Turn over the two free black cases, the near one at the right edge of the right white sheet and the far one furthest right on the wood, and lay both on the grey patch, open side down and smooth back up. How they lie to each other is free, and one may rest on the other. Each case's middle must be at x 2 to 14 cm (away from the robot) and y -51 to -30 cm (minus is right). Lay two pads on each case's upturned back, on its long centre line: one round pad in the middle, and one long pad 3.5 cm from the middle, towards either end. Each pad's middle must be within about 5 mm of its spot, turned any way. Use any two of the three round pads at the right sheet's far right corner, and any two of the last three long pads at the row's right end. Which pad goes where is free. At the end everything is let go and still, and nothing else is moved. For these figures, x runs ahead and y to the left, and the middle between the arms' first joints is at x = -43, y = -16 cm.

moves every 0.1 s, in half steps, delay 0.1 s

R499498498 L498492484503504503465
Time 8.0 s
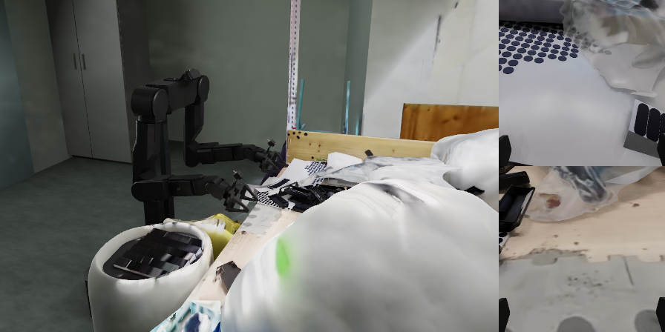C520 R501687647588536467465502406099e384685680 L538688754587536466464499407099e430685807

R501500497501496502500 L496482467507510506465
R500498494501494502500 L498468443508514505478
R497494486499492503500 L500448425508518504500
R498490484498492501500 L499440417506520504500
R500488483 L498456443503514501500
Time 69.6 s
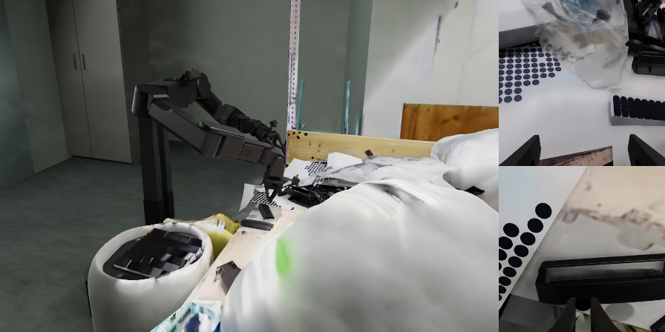C520 R516689661484599499511501401010e461606631 L535668761566550444435500424059e469641857

R494498483e500472496
R496498478497496499500
R495500481
R497500480
R494502479
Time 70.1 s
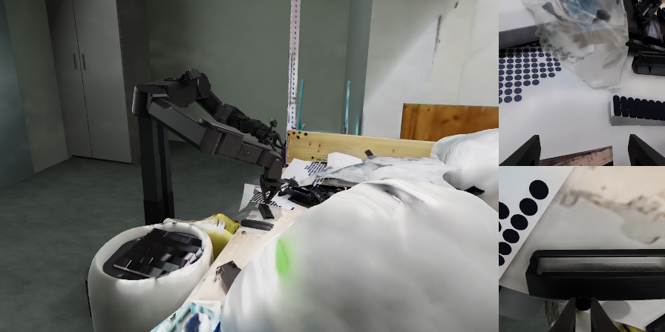C520 R514691660483599499516502401010e461604631 L535668761566550444435500424059e469641857

R494504479e499484496
R495504481497500499500e502482499
R499496479
R512484487
R511484490
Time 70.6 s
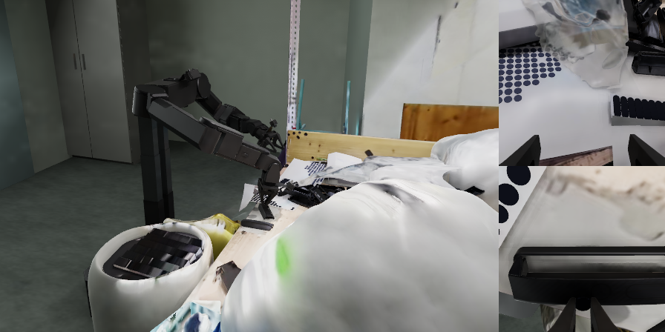C520 R512694658482598499517502401010e461603631 L535668761566550444435500424059e469641857

R509486490
R509486490
R509486490
R509486490
R509486490
R507490491
R502496493
R500498496
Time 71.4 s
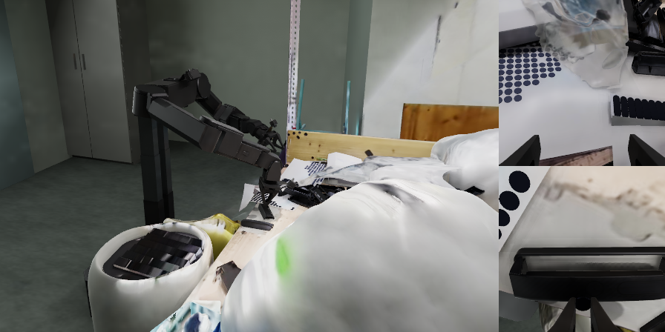C520 R513692657483599498517501401010e461602631 L535668761566550444435500424059e469641857

R500500496
R500500494
R498500494
R498500494
R498500494
R499500496
R499500496
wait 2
R502504495
R504508492
R507512489
R507514489
R504512494
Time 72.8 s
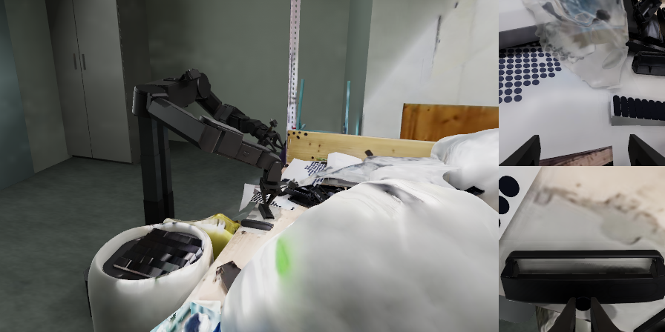C520 R514692655484599498517500401010e461602630 L535668761566550444435500424059e469641857

R498512501
R495512504
R496512506
R496512506
R496512506
R496512506
R496512506
R495512504
R498508505
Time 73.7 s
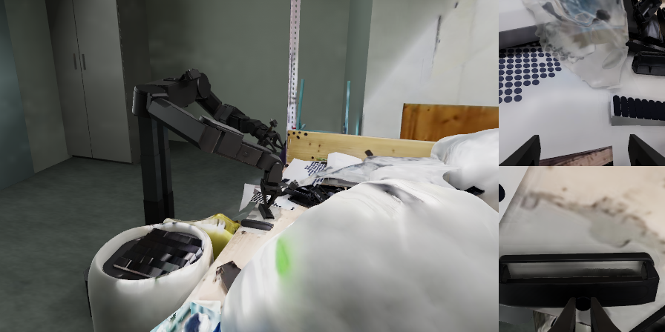C520 R514693654484599498516500401010e461602630 L535668761566550444435500424059e469641857

R500504504
R502502506
R502502506
R502502506
R502502506
R502502506
R500502506
R500502504
hold
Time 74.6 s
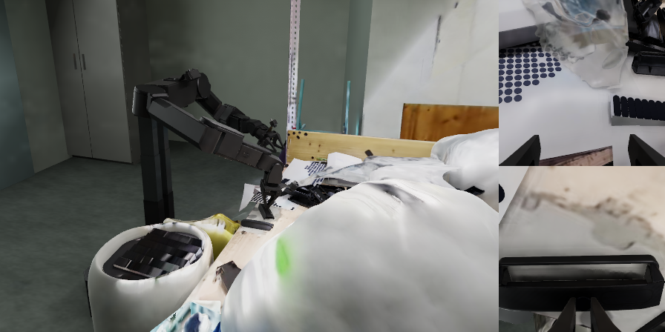C520 R514694654484599498516500401010e461603631 L535668761566550444435500424059e469641857

hold
R498502505
R495504508
R495502508
R496502508
R498500505
R498500507
R496500508
R498500507
R498500507
R498500505
R496500508
R496500508
R498500505
R498500505
R498500505
R496500508
R498500507
R498500505
R498500505
R496500508
R496500506
R498500507
R498500505
R498500505
R496500508
R496500508
R498500505
R498500505
R498500505
R496500508
R498500505
R498500505
R498500505
R496500506
R496500508
R498500505
R498500505
R498500505
R498500505
R498500505
R498500505
R496500508
R496500512
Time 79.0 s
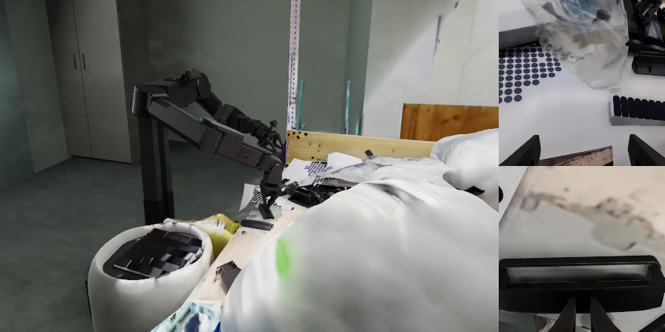C520 R514694655484599498515500401010e461603631 L535668761566550444435500424059e469641857

R495500510
R496500508
hold
hold
hold
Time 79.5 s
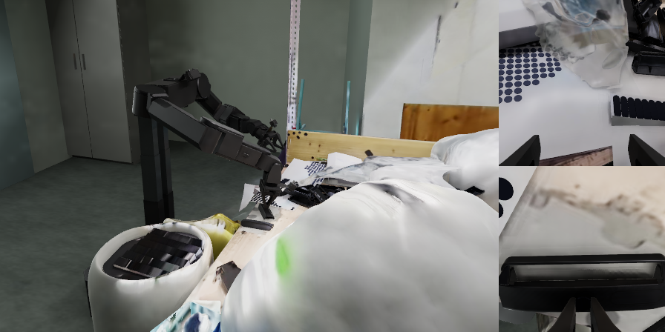C520 R514694656484599498516500401010e461603631 L535668761566550444435500424059e469641857

R500500500500500500514
R500500500500500500511
R500500500500500500507
hold
hold
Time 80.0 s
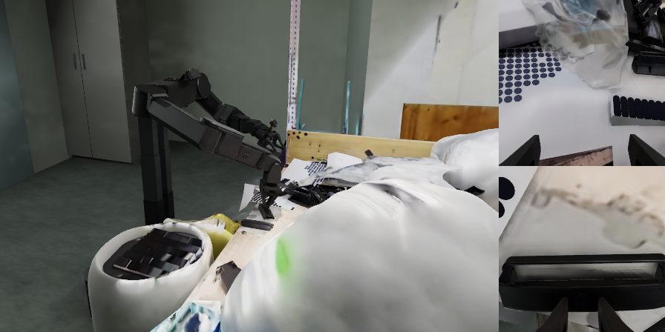C520 R513694656484599498516500401020e462603631 L535668761566550444435500424059e469641857

hold
R500498500
R502496499
R516470498502494499500
R533444496501490497500
R558450496501480491500
R577464499503468484500
R575486496503468484500
R574490492501470487500
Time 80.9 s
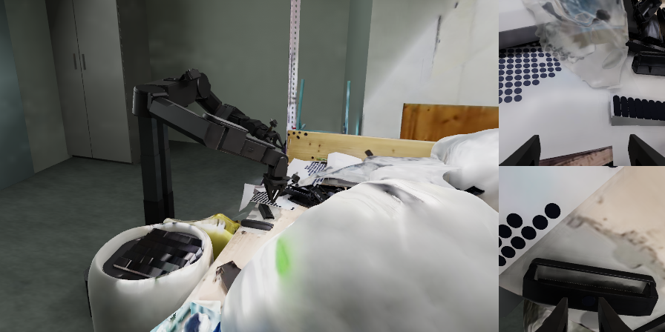C520 R521689660488599498539503408020e465600634 L535668761566550444435500424059e469641857

R572490488501472487500e532496541
R576490491501470485500
R569496485500470487500
R566496482500478487500
R549496476497492491500
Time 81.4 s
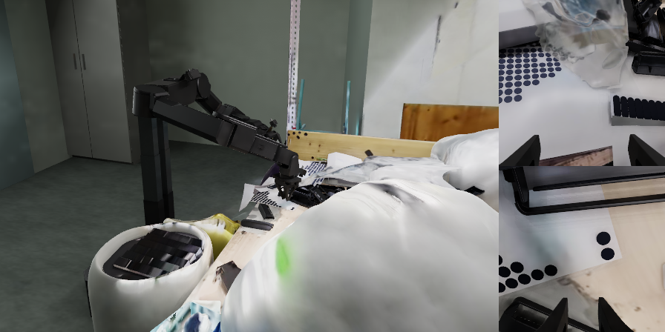C520 R536689663499600501568501427020e472601644 L535668761566550444435500424059e469641857

R521512477
R509524479499504498500
R505528483
R505520485
R508512486497502499500
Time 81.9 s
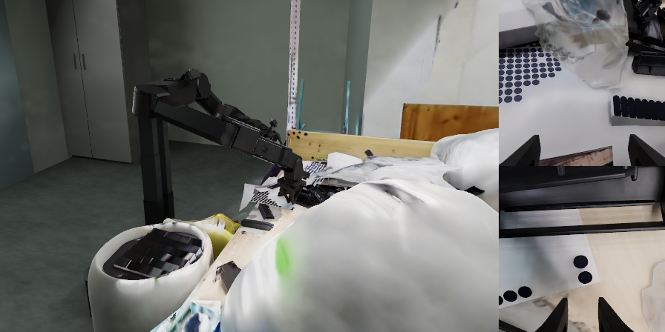C520 R539693662501600501571500429020e475604649 L535668761566550444435500424059e469641857

R508510486
R506512487
R506514487
R505510485
R506504487
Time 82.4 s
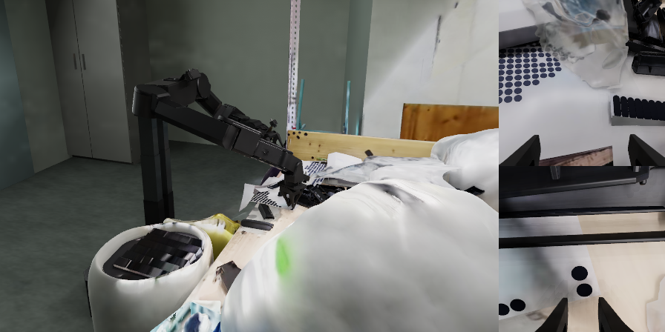C520 R540696662501600501571499430020e476606651 L535668761566550444435500424059e469641857

R505498485
R505496485
R506498487
R506496487
R506498487
R506496487
R504498488
R504498488
R504498488
R504498488
R504498488
R504498488
R504498488
R504498488
R504498488
R504498488
R504498488
R504498488
R504498488
R503498490
R502498493
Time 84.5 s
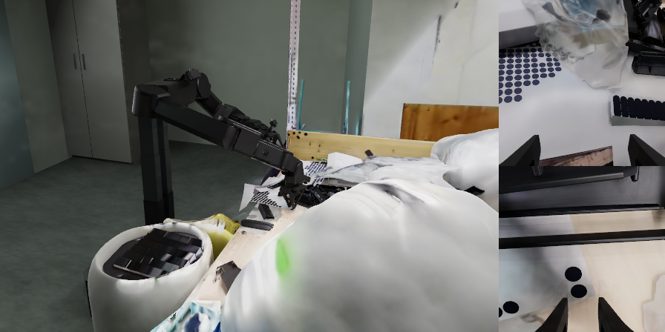C520 R540697661502600500570499429020e476607652 L535668761566550444435500424059e469641857

R500498496
R500498496
R500498496
R501500497
R502502499
R503504501
R504508505501500502500
R500510506
R500512504
R494510502501500502500
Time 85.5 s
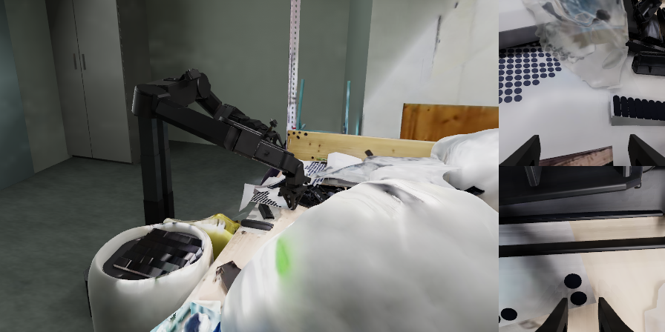C520 R541698662501600500571499429020e477608654 L535668761566550444435500424059e469641857

R494510502
R494512502501500504500
R493512505
R500500500500500500500
R500500500
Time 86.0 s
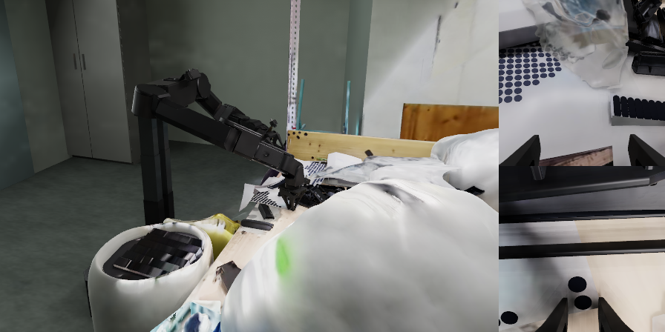C520 R540699662500600500571501430020e477609654 L535668761566550444435500424059e469641857

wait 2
R500500500500500500495
R500500500500500500495
R500500500500502500492
R500500500500502500493
R500500500500500500494
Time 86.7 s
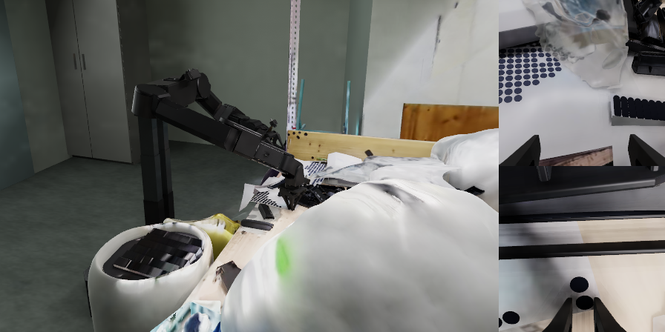C520 R540699662500600501571501430012e477609654 L535668761566550444435500424059e469641857

R500500500500500500495
R499502498500500500495
R500500500500500500495
R500500500500502500495
R500500500500500500506
hold
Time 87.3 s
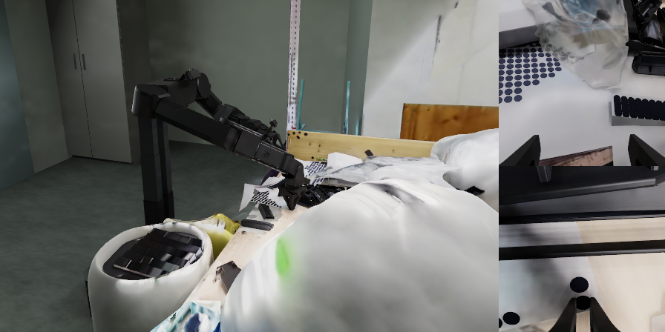C520 R540699662500600500571500430009e477609654 L535668761566550444435500424059e469641857

hold
hold
R501476497
R503450497
R484434480498492501500
R466426459496484500500
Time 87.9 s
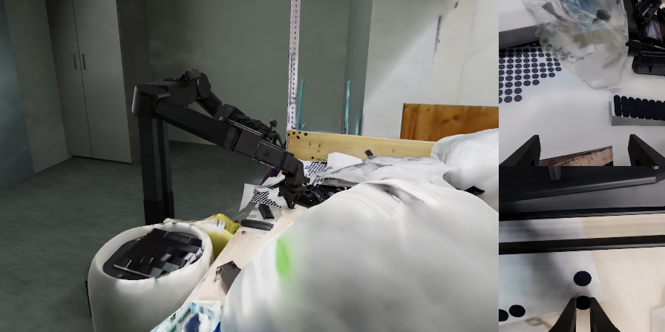C520 R540698662499600500571501430009e477608654 L535668761566550444435500424059e469641857

R446452445496482501500
R438480448495480504500
R435494458496478506500e456490439
R456494478498484505500e467498457
R460488478503488501500
